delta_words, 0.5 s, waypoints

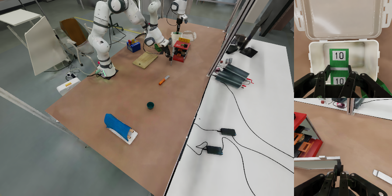R 244 757 1079, 58 81 -8, -15 0 -99, 11. L 398 746 1616, 0 100 0, -14 0 -99, 49. Camera 891, -1 81 58, 100 2 0

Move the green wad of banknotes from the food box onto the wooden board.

R left 50 down 1 away 21 cw 21 close 11 L right 0 tipaway 0 close 22
